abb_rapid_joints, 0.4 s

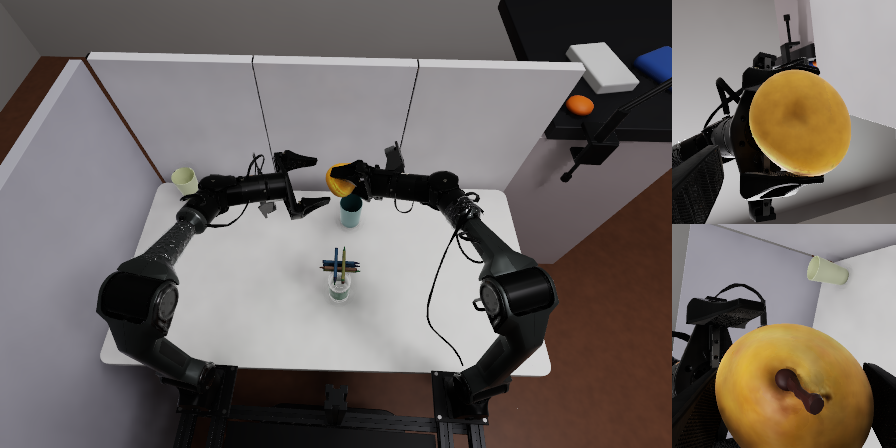R joints 17 100 -80 81 52 -29, 398 -5 352, 30 92 -26, 22 -33 -92, 72. L joints -10 92 -71 -87 55 -67, 382 50 363, 34 -91 -22, 94 33 11, 99. Camera -115 -3 1005, 52 1 -86, 3 -100 1
T_ROB_R: MoveAbsJ [16.6,100.0,-79.7,81.3,51.7,-29.2], vmax, fine, tool0;
T_ROB_R: g_MoveTo 71.8;
T_ROB_L: MoveAbsJ [-10.2,92.2,-71.1,-87.1,55.0,-67.0], vmax, fine, tool0;
T_ROB_L: g_MoveTo 99.4;

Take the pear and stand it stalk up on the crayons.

T_ROB_R: MoveAbsJ [18.6,95.5,-76.0,72.1,51.9,-34.5], vmax, fine, tool0;
T_ROB_R: g_MoveTo 67.2;
T_ROB_L: MoveAbsJ [-2.2,88.8,-68.8,-85.9,57.0,-67.1], vmax, fine, tool0;
T_ROB_L: g_MoveTo 99.5;
